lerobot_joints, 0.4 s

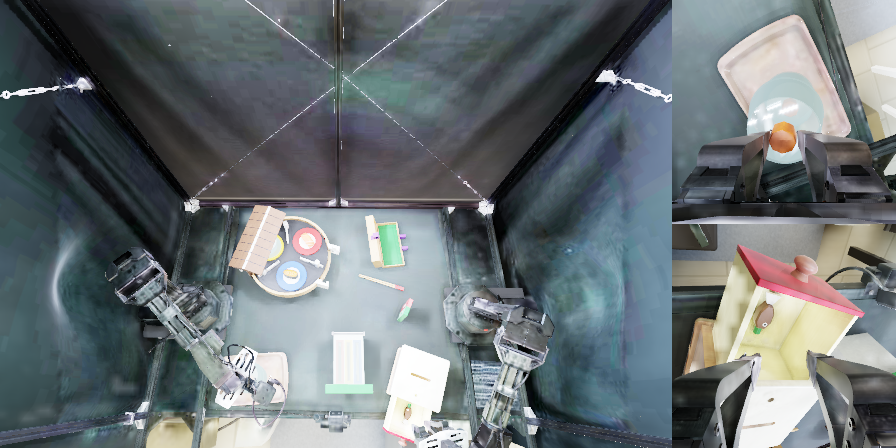R joints 68 15 7 -27 76 -17, -329 -235 127, 25 37 -90, -13 93 34, 34. L joints -45 -9 28 0 70 -22, -206 265 160, -1 -1 -100, -91 41 0, 22. Camera -221 -1 1245, 42 1 -91, 1 -100 0
{"right_j1.pos": 68.5, "right_j2.pos": 14.9, "right_j3.pos": 6.7, "right_j4.pos": -27.5, "right_j5.pos": 75.6, "right_j6.pos": -17.3, "right_grip.pos": 55, "left_j1.pos": -44.7, "left_j2.pos": -9.4, "left_j3.pos": 27.9, "left_j4.pos": 0.0, "left_j5.pos": 70.3, "left_j6.pos": -21.8, "left_grip.pos": 35}

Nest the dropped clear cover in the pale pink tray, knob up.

{"right_j1.pos": 68.5, "right_j2.pos": 15.0, "right_j3.pos": 6.6, "right_j4.pos": -27.5, "right_j5.pos": 75.7, "right_j6.pos": -17.5, "right_grip.pos": 55, "left_j1.pos": -46.4, "left_j2.pos": -8.0, "left_j3.pos": 29.1, "left_j4.pos": -0.1, "left_j5.pos": 68.7, "left_j6.pos": -22.2, "left_grip.pos": 12}
